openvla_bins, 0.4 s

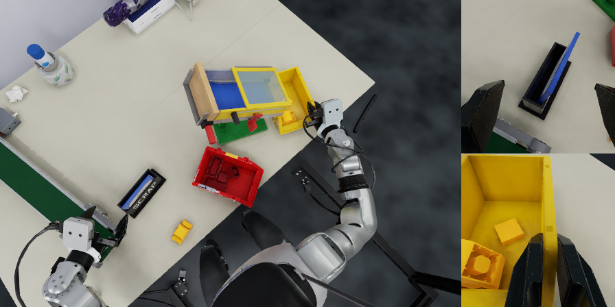R 236 -143 828, -31 -78 54, 95 -31 9, 10. L -277 138 646, 19 -65 73, 98 19 -8, 75. Camera 823, 0 -26 -96

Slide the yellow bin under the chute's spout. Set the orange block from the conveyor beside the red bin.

128 128 128 128 128 128 0 128 128 129 128 128 127 234
